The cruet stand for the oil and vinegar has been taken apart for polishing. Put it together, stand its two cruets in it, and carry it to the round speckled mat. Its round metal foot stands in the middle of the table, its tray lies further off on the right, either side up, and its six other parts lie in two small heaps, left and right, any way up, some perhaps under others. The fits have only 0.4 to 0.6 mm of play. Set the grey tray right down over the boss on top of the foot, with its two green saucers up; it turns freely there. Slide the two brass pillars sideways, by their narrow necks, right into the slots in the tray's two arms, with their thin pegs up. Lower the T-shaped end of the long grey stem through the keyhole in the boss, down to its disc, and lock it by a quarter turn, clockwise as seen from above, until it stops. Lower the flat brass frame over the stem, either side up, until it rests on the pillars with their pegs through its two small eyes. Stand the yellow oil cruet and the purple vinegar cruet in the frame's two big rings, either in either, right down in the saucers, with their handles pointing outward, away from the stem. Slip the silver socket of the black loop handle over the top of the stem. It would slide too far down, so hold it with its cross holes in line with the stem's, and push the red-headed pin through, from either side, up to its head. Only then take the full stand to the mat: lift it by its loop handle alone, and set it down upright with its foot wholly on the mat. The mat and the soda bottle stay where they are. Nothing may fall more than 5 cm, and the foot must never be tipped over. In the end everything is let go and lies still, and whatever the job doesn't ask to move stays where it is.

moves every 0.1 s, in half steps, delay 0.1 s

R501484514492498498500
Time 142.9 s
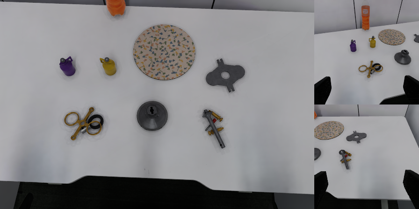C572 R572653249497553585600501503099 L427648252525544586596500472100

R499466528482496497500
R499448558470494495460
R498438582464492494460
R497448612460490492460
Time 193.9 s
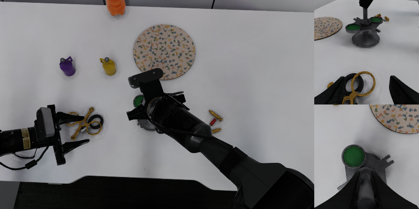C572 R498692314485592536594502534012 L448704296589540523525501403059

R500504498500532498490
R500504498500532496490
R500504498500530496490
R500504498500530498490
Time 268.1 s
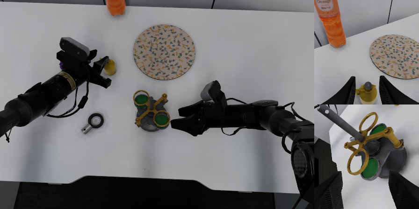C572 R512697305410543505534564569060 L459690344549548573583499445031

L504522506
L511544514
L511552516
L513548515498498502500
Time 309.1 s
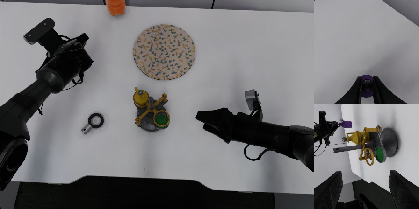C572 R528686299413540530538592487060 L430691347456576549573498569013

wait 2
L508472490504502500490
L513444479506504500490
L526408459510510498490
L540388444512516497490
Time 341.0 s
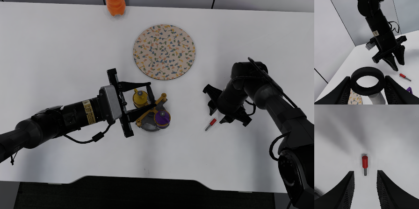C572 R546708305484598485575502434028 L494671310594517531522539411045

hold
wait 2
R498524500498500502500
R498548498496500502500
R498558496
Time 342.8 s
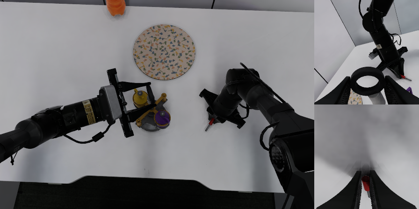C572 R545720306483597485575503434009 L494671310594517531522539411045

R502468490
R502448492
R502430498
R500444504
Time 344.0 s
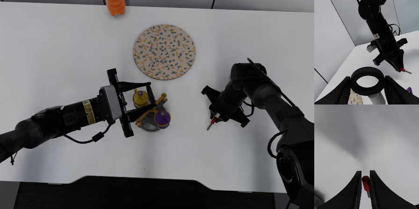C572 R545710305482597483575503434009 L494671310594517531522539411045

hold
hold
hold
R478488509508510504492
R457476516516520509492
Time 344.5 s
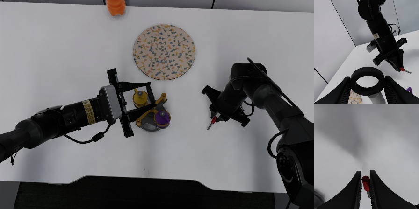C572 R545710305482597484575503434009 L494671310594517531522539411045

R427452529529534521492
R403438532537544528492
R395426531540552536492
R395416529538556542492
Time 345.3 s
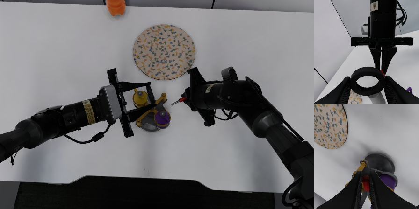C572 R519688313457585531530546417009 L494671310594517531522539411045

R462466500509522520492
R462486494505512512492
R474500493500506506492
R488504497
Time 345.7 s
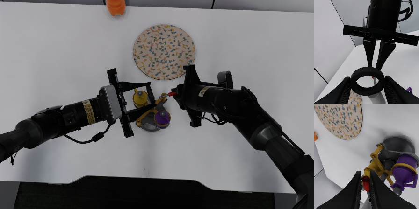C572 R512682313452578541515553417009 L494671310594517531522539411045

R498506498
R500506500
R500506500
R500506500
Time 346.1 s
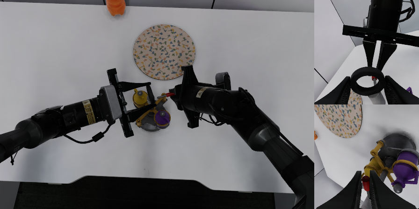C572 R512682313452578541514553416009 L494671310594517531522539411045

R498504500
R498504498
hold
hold
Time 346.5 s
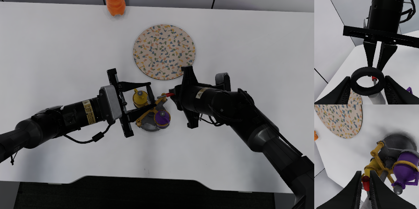C572 R511683313452577542514554417009 L494671310594517531522539411045

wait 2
R494500498
R490498496
R486498497
R488498497
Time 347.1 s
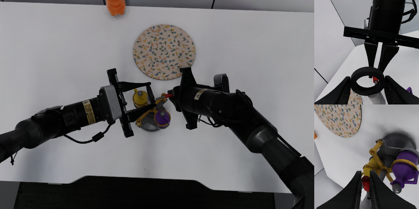C572 R510683312452577541514553417009 L494671310594517531522539411045

R488498499
R488498499
R490498498
R490498498
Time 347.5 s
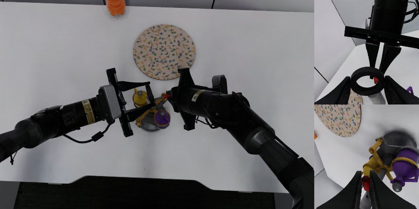C572 R510683312453577542513553417009 L494671310594517531523539411045

R490498498
R490498498
R490498498
R492498498
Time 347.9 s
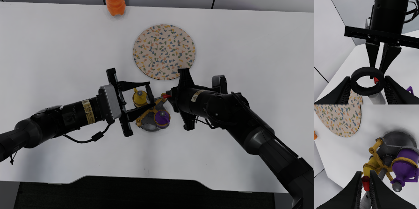C572 R510683312453578542513554417009 L494671311594517531523539411045

R492500498
R494500498
R494500498
R494500498
R494500498
R496500496
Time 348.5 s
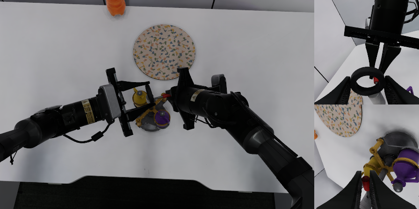C572 R509683312453577542514554417009 L494671311594517531523539411045

R498500496
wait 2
R498500498
R494500498
R494500498
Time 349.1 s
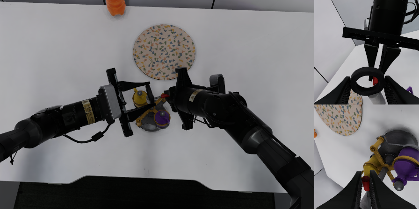C572 R508683311452577542515554417009 L494671310594517531523539411045

R502500504
R510500508 L496500504
R510500508 L496502504
R510500508 L498502504
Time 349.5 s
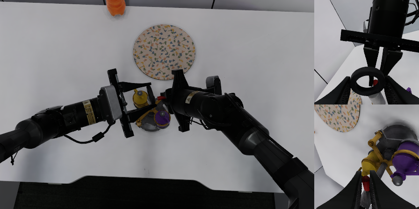C572 R506683311452577541514553417009 L495671310594516530522539411045

R510500508 L498500502
R510500508 L498500502
R508500508
R508500508
R508500506
R506500504
R504500504
R504500504
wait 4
R492500498
R486500497
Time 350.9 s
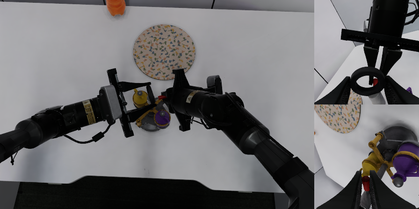C572 R507683311452578541514553417009 L495671310594517531522539411045

R482500495
R478500493
R482500495
R484502497
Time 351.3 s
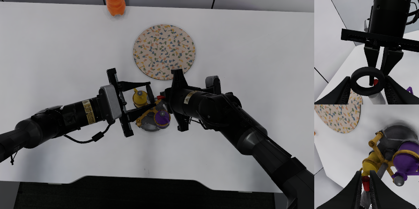C572 R506683311453578542514553417009 L494671310594517531523539411045

R486502495
R486502495
R486502495
R486502495
R486502495
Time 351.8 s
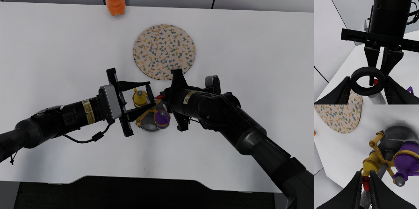C572 R506683311453578542514554417009 L494671311593517531523539411045

R488502495
R488502495
R490502494
R490502494
R490502494
R490502494
R490502494
R490502494
R490502494
R490500494
R490500494
R494502496
R498502500
hold
R496500498
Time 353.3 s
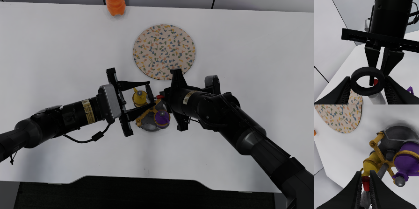C572 R506683311454578543514554417009 L494671311593517532523539411045

R496502498
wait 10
R496500498
R496500498
R496502498
R496500498
R496500498
R496502498
R496500498
R496500498
R496500498
R496500498
R496500498
R496500498
R496500498
R496500498
R496500498
R498500500
R500502500
R502500502
R504500502
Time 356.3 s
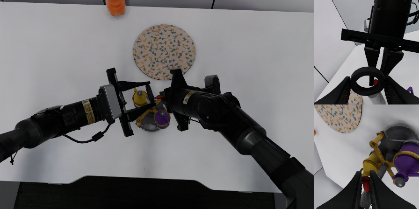C572 R506683311453578542515554417009 L494671311593517531523539411045

hold
hold
hold
hold
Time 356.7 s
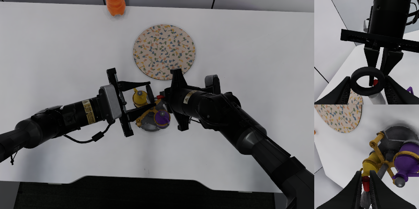C572 R506683311453578542516554417009 L494671310593517531523539411045

L500500500498504500490
L500500500498506500490
L498498500498510500490
L498500500498514500490
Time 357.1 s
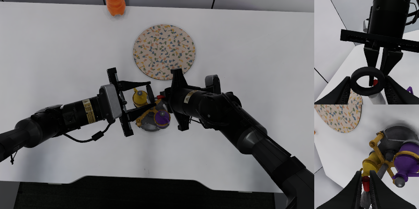C572 R506683311453578542515554417009 L494671311594517530522539410045

L498500500500514498490
L496498500500512498490
L498498498500502498490
L498498498500496498490
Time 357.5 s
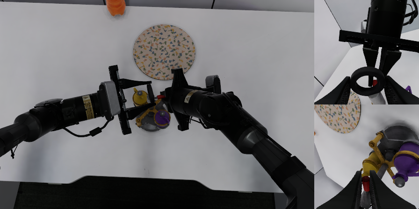C572 R506683311453578542514553416009 L495671311595518525517538409045

L498500498502490498490
L498500496500488498490
L498500498500486498490
L498500498500484498490
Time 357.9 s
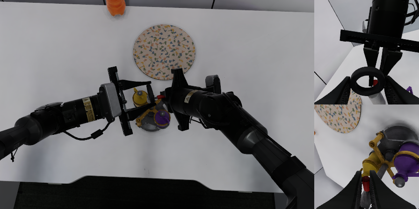C572 R506683311453578542514553417009 L495671311594517529521539410045

L498500498500484498490
L498500498500484500490
L498500500498488498490
L498500500498492498490
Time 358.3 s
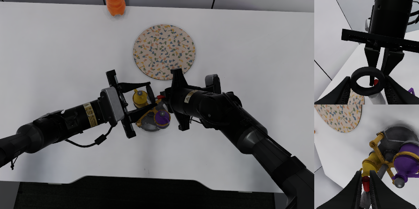C572 R506683311453578541516554417009 L495671310592517537528540413045

L498500500498500498490
L496500502498506500490
L496500502496510500490
L496500502496514498490
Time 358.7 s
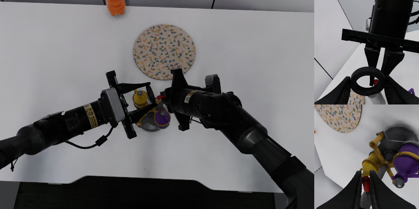C572 R506683311453578541516554417009 L495671310591517537528540412045

L496500502498510498490
L496500500498506498490
hold
L496500500
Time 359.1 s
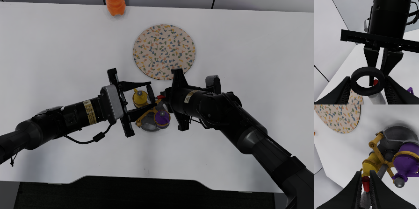C572 R506683311453578541514553416009 L495671310593518532523539411045

L496500502
L496500502
L496498500
hold
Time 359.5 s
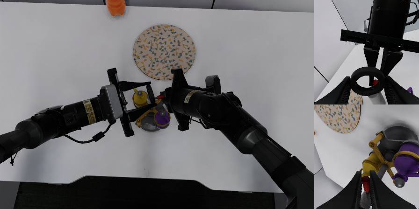C572 R506683311453578542514553417009 L495671310593518532523539411045

hold
hold
L498500500500504498490
L500500500500508498490
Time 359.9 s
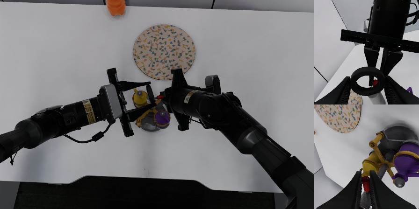C572 R506683311453578542515554417009 L494671310593517531523539411045

L500498498500516500490
L500498498500524502490
L500498498500528502490
L502498496502530500490
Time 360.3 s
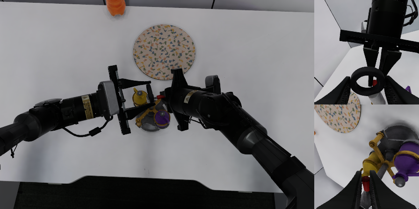C572 R506683311453578542513553416009 L494671311596517523515537408045

L504498494504514500490
L506498492504498500490
R504502502 L506500490504486500490
L506500492504478502490
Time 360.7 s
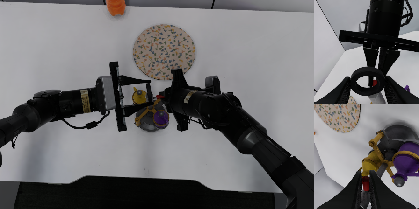C572 R505683311452577541513553416009 L494671311597517517510537408045

R504502502 L506500494504474502490
L506502496502472502490
L506502496502472500490
L506502496502472502490
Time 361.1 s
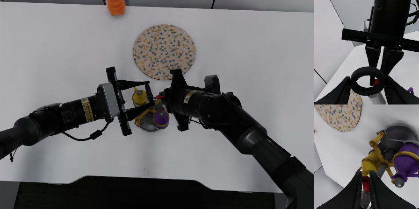C572 R505683311452578541516554417009 L494671311594516531523538411045

L506502498500472502490
R500502500498506504493 L504504500500470502490
R498502500496506504493 L502504502498482502490
R498500500496506504493 L500504502498494502490
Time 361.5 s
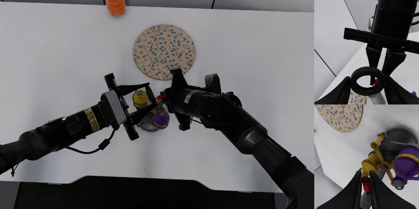C572 R506683311453578542518555418009 L494671310589516544535540415045

R498500498496506504493 L500502502496508502490
R498500498496506504492 L500502502496516502490
L500502502498522502490
L500500500498524502490
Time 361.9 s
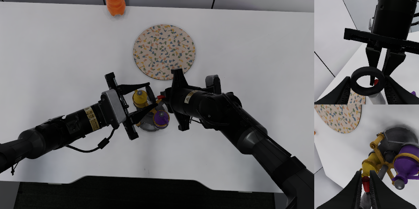C572 R506683311453578542514554417009 L494671310590516540531539413045

L500500500500516502490
L500500500500508502490
hold
hold
